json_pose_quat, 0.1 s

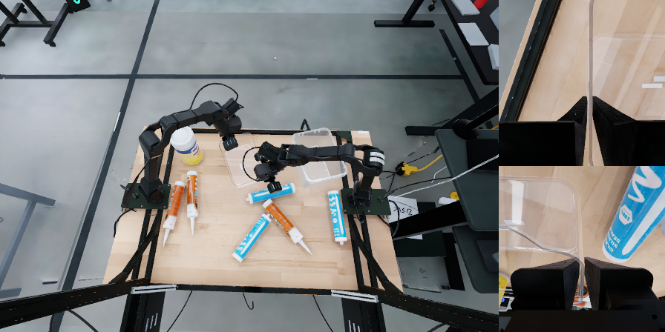R 70 -12 86, -19 55 -81, -93 -38 -4, 5. L 274 125 89, 3 -24 -97, -93 -37 6, 5. Camera -264 12 1013, 40 2 -92, 2 -100 -1
{"right": {"position": [0.070, -0.012, 0.086], "rotation": [0.186, -0.793, 0.527, 0.243], "gripper": 0.005}, "left": {"position": [0.274, 0.125, 0.089], "rotation": [0.091, 0.823, -0.555, 0.080], "gripper": 0.005}}

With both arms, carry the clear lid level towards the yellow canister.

{"right": {"position": [0.071, -0.012, 0.091], "gripper": 0.000}, "left": {"position": [0.274, 0.125, 0.094], "gripper": 0.000}}
